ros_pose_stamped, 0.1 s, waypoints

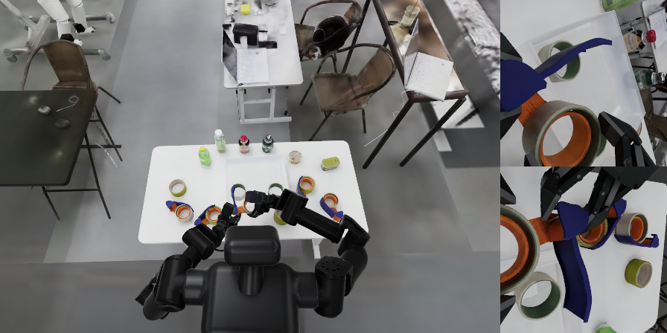R 423 25 158, 20 63 -75, 98 -10 18, 86. L 389 101 136, 73 -27 -62, -39 -92 -6, 43. Camera -100 -17 1474, 49 3 -87, 3 -100 -2
right_pose: {position: {x: 0.4235, y: 0.0251, z: 0.1575}, orientation: {x: -0.673, y: -0.649, z: -0.312, w: 0.168}}
right_gripper: {position: 0.0864}
left_pose: {position: {x: 0.3891, y: 0.1014, z: 0.1365}, orientation: {x: 0.881, y: -0.191, z: 0.429, w: 0.059}}
left_gripper: {position: 0.0429}

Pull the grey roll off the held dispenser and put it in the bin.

right_pose: {position: {x: 0.4190, y: 0.0245, z: 0.1793}, orientation: {x: -0.675, y: -0.648, z: -0.312, w: 0.167}}
right_gripper: {position: 0.0455}
left_pose: {position: {x: 0.3892, y: 0.1012, z: 0.1369}, orientation: {x: 0.881, y: -0.188, z: 0.431, w: 0.059}}
left_gripper: {position: 0.0000}
